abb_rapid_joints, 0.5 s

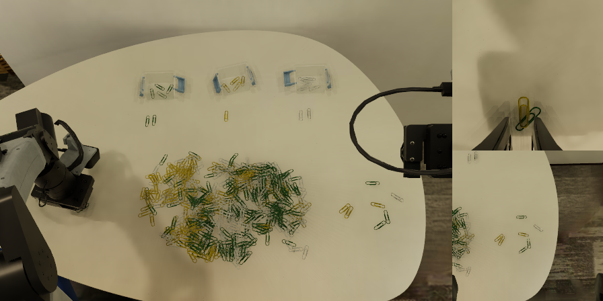R joints -14 78 98 -85 -5 -12, 273 -281 293, 43 -1 -90, -1 -100 0, 98. L joints 21 105 66 -52 -1 34, 292 340 22, -2 0 -100, -23 -97 0, 18. Camera 3 -5 853, 44 4 -90, 2 -100 -4
T_ROB_R: MoveAbsJ [-13.6,77.8,97.6,-84.8,-5.5,-11.9], vmax, fine, tool0;
T_ROB_R: g_MoveTo 98.0;
T_ROB_L: MoveAbsJ [20.6,104.9,66.2,-52.4,-0.6,33.7], vmax, fine, tool0;
T_ROB_L: g_MoveTo 18.2;

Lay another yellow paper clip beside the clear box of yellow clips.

T_ROB_R: g_MoveTo 98.2;
T_ROB_L: MoveAbsJ [20.5,104.9,64.1,-49.8,-0.3,33.6], vmax, fine, tool0;
T_ROB_L: g_MoveTo 18.8;
